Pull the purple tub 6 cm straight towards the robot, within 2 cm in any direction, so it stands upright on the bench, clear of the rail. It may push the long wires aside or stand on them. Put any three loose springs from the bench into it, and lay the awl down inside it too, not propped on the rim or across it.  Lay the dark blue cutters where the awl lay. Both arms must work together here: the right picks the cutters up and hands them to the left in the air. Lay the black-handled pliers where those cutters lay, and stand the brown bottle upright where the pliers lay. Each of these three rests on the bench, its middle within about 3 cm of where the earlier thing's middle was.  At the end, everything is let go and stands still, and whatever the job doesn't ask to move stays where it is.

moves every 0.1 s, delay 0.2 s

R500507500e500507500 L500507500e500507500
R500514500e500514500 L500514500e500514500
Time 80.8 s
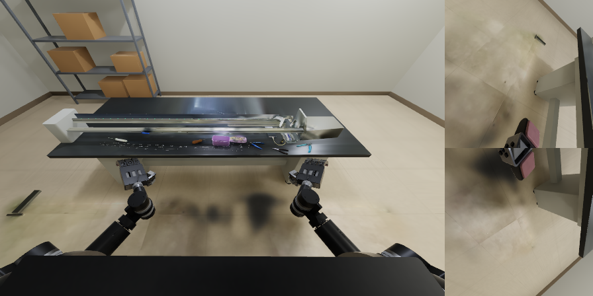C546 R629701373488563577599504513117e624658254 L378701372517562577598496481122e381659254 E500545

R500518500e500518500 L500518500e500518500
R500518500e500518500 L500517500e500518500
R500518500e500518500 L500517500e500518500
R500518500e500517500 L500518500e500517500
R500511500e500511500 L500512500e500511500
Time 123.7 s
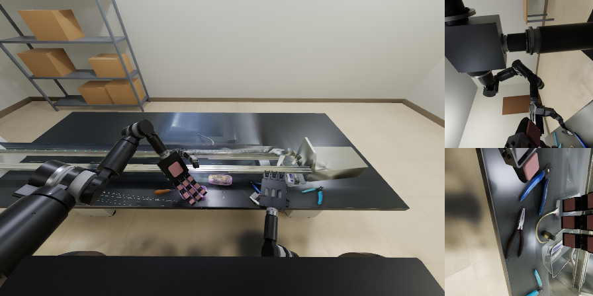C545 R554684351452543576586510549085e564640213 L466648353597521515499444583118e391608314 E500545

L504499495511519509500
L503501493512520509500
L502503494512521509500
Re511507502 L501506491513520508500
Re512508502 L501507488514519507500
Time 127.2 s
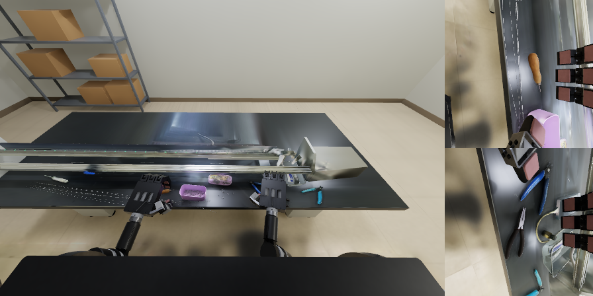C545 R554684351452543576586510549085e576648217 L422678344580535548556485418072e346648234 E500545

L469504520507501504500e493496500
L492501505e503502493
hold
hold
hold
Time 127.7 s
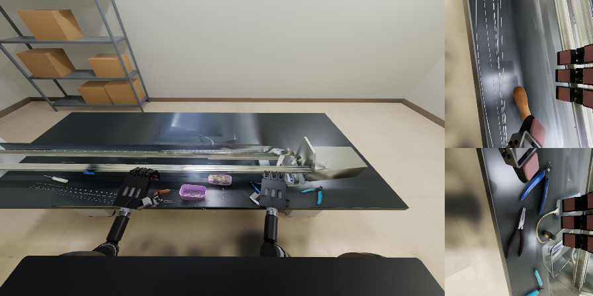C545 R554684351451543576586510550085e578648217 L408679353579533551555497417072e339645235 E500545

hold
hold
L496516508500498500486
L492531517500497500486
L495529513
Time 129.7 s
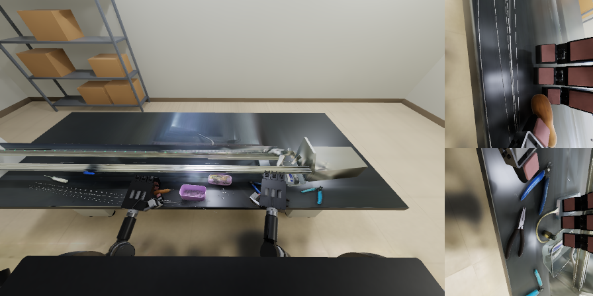C545 R554684351451543576586510550085e578649217 L406696358578533553557497418024e351650235 E500545

L500494498
L500488496
L499480493
L499472491
L499469491
L500470490
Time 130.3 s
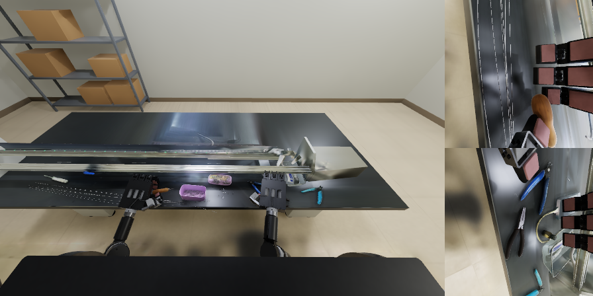C545 R554684351451543576586510550085e578648217 L406687356578533553557497418024e349649231 E500545

L500483494
L500496498
hold
hold
L522497502498504506500
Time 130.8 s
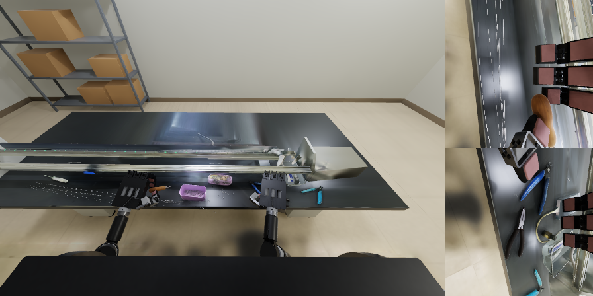C545 R554684351451543576586510550085e578648217 L406679353578533553557497418024e349649226 E500545

L544494504495509512500
L552490504495510512500
L550491504495509510500
L531493502497506504500
L531492503497506504500
L524496502497504506500
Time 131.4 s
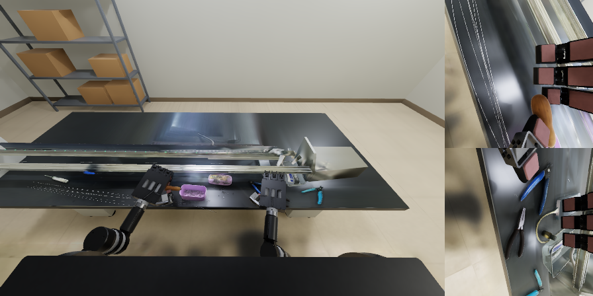C545 R554684351451543576586510550085e578648217 L428676355576552537544500410024e359652231 E500545

L535493503496507506500e488495548
L544498504496509513500
L548499505496510514500
L535506503497506514500e510490558
L521512502499502514500e515493541
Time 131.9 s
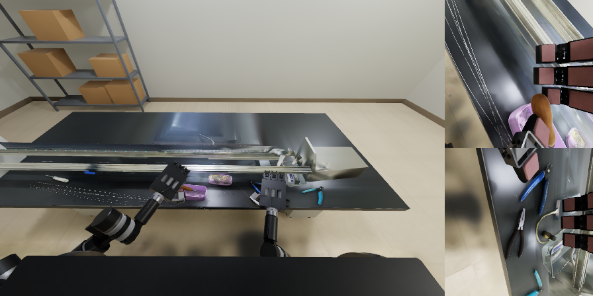C545 R554684351451543576586510550085e578649217 L448676356567571523532501405024e359651251 E500545

L515516501501501515500
L514518500501500514500
L508510500500500506508e510497515
L503501500500500500508e499495513
L500500500
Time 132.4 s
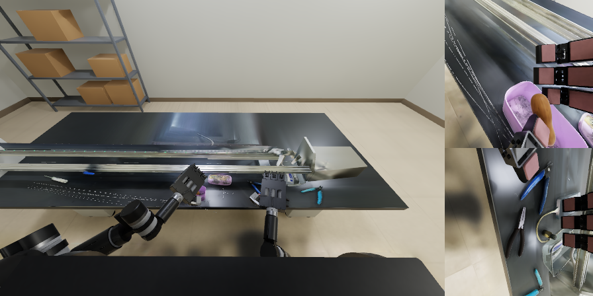C545 R554684351451543576586510550085e578649217 L455683357550584522530508405027e366649267 E500545

L500500500500500500500
L501503499
hold
hold
hold
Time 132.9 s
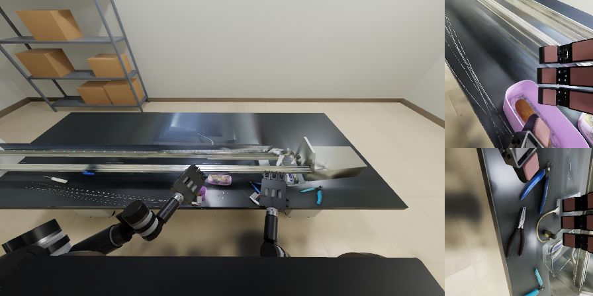C545 R554684351451543576586510550085e578649217 L455684356550584522530507405031e365647269 E500545

L500492500
L500485500
L500472498500500500508
L500462496500500500508
L500477498e495489518
L500495500e496493511
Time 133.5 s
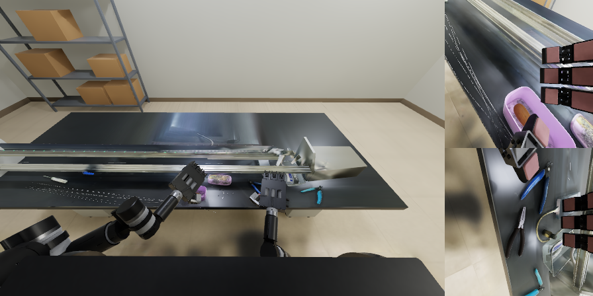C545 R554684351451543576586510550085e578649217 L455675355550584522530507405038e365646272 E500545

hold
hold
hold
R494511488493493501500
R488522476487486501500
R493520482492491500500
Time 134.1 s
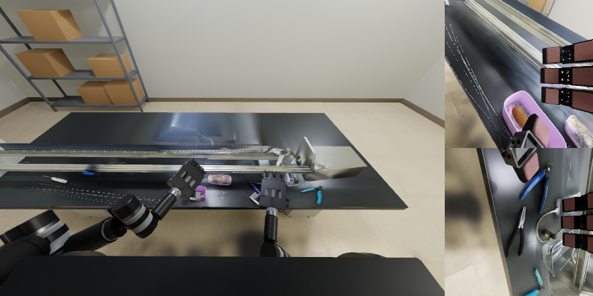C545 R553685350449545574585511552085e578649217 L455671355550584522530507405038e364643276 E500545

R498515492497497500500
R499514498
R500513500
R494507493
R488502485
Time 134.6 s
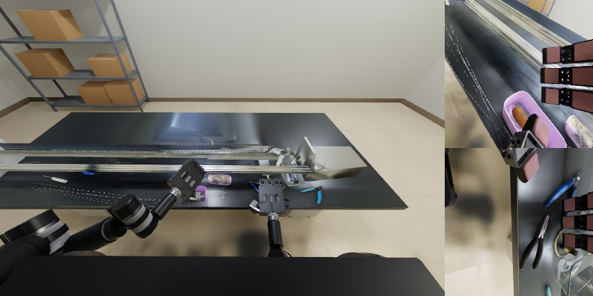C545 R551695344442551563579517559085e583649211 L455671355550584522530507405038e364643276 E500545

R486500482
R486500483
R495489498502502500500
R504478513504504500500
R511483533509511499500
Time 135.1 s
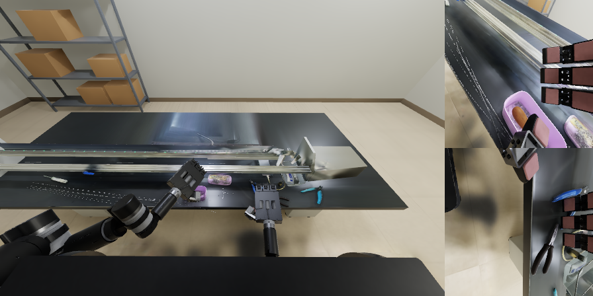C545 R545693338443551564580516558085e580648211 L455671355550584522530507405038e364643276 E500545

R515491549514517499500
R506496531509509499500
R499498509
hold
hold
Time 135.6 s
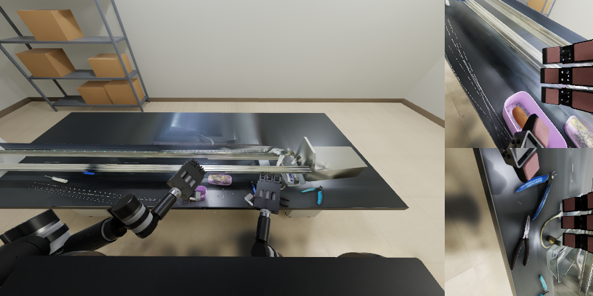C545 R550688353455541579588508546085e573648224 L455671355550584522530507405038e364643277 E500545

hold
R500503504499510500491
R500506508499521499491
R495509510499517500500
R494511510499509500500
R498513508500504500500
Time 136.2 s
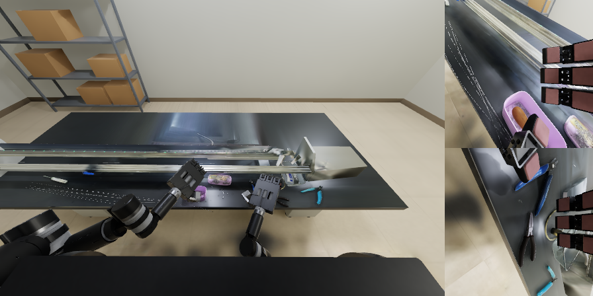C545 R550691355473542586596507527076e565643235 L455671355550584522530507405038e364643276 E500545

R499514507
R500509503502501498491
R499504500503501497491
R498502500500500497491
R499501500498500497489
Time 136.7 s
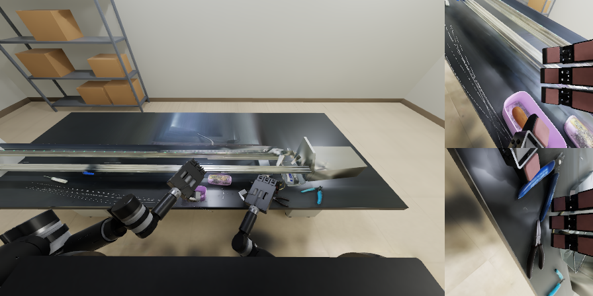C545 R550696357477540589597505523067e561639249 L455671355550584522530507405038e364643276 E500545

R497501500498499498491
R496501501498498498490
R495501496499488498500
R494500492500479499500
R497502485500478499500
